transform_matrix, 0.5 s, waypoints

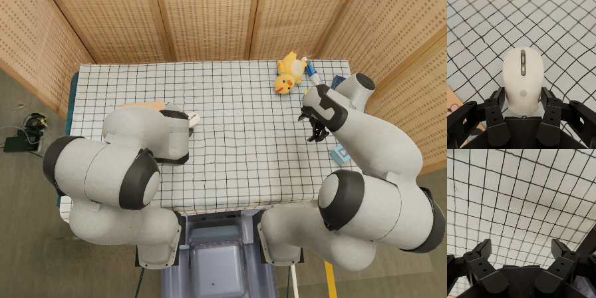R 364 -351 176, -6 26 -96, -95 -30 -2, 85. L 419 140 102, 37 -34 -86, -66 -75 1, 51. Camera -47 2 1170, 32 -2 -95, -2 -100 1
right matrix: 0.293 -0.954 -0.062 0.364 -0.917 -0.299 0.263 -0.351 -0.270 -0.020 -0.963 0.176; gripper: 0.085
left matrix: 0.651 -0.661 0.373 0.419 -0.569 -0.750 -0.336 0.140 0.502 0.007 -0.865 0.102; gripper: 0.051

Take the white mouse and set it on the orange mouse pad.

right matrix: 0.507 -0.862 -0.012 0.318 -0.861 -0.507 0.041 -0.532 -0.041 -0.010 -0.999 0.152
left matrix: 0.853 -0.165 0.495 0.431 -0.143 -0.986 -0.083 0.284 0.501 0.000 -0.865 0.060; gripper: 0.011
